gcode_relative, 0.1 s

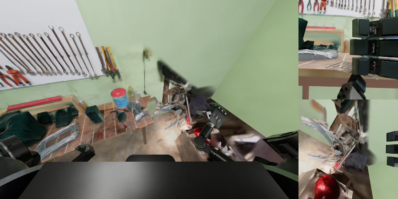R 524 -480 235, 61 20 -77, -20 98 10, 114, tips -112 -40 144, -161 -173 131, -136 -196 131, -109 -214 122. L 295 600 5, 66 74 -12, 63 -47 62, 0, tips -112 78 120, -80 74 106, -55 89 106, -34 108 98. Base. Camera 40 2 837, 73 1 -68, 0 -100 -1

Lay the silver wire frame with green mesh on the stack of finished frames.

T2 G91 G1 X-3.9 Y-1.0 Z4.0 A0.4 B0.3 C-0.1 S0.0
